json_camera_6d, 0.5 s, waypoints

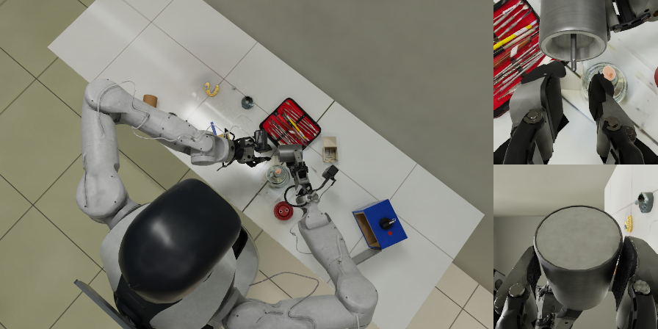R 169 -36 1206, -22 -96 18, -2 19 98, 64. L 71 -35 1196, 85 6 52, 5 98 -19, 18. Camera 1348, 0 -19 -98
{"right": {"position": [0.169, -0.036, 1.206], "rotation": [0.975, -0.211, 0.066, -0.024, 0.194, 0.981], "gripper": 0.064}, "left": {"position": [0.071, -0.035, 1.196], "rotation": [0.521, -0.190, -0.832, 0.048, 0.980, -0.194], "gripper": 0.018}}

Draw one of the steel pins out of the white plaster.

{"right": {"position": [0.169, -0.036, 1.206], "rotation": [0.975, -0.211, 0.066, -0.025, 0.192, 0.981], "gripper": 0.024}, "left": {"position": [0.090, -0.038, 1.197], "rotation": [0.527, -0.194, -0.827, 0.055, 0.979, -0.194], "gripper": 0.000}}
